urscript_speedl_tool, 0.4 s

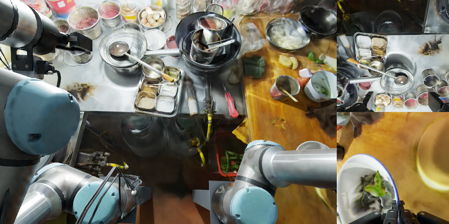R 636 801 10, -22 80 55, 30 60 -74, 5. L -253 388 334, 1 89 46, -100 -1 5, 87. Camera 988, -1 93 38, 100 1 0

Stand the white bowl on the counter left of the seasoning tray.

speedl(in_tool([-0.032, -0.236, 0.172, 0.00, -0.49, -0.65]), a=5) # right
rq_move(255) # right
speedl(in_tool([0.000, 0.000, 0.000, 0.00, 0.00, 0.00]), a=5) # left
rq_move(1) # left
